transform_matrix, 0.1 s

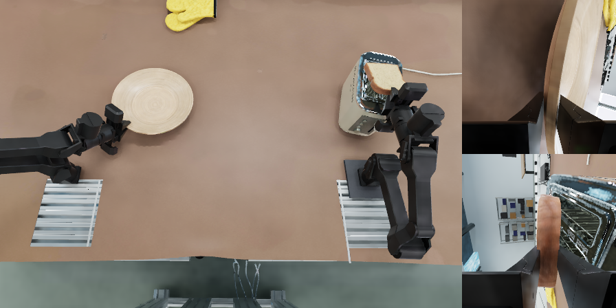R 215 -535 231, 97 -5 -22, -22 0 -98, 15. L 184 338 51, 65 -47 -59, 48 -34 81, 6. Camera -274 -25 946, 36 -1 -93, 1 -100 2
right matrix: -0.053 -0.217 0.975 0.215 -0.999 0.002 -0.054 -0.535 0.010 -0.976 -0.217 0.231; gripper: 0.015
left matrix: 0.584 0.481 0.654 0.184 0.812 -0.344 -0.472 0.338 -0.002 0.807 -0.591 0.051; gripper: 0.006

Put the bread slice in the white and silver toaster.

right matrix: -0.055 -0.217 0.975 0.215 -0.998 0.006 -0.055 -0.536 0.006 -0.976 -0.217 0.231; gripper: 0.032
left matrix: 0.584 0.494 0.645 0.182 0.812 -0.354 -0.464 0.340 -0.001 0.794 -0.608 0.047; gripper: 0.000
